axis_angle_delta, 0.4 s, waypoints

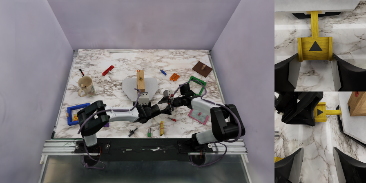R 225 -103 70, -1 94 -35, 100 1 0, 59. L 210 10 32, 68 1 -74, 1 -100 0, 56. Camera -162 46 951, 50 -1 -87, -1 -100 1

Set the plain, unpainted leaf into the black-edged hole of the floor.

right position: 0.0 0.0 0.0; rotation: -0.13 -0.84 0.53 0.1; gripper: 6.0
left position: 2.0 0.0 0.1; rotation: -0.46 -0.76 -0.46 0.4; gripper: 4.5
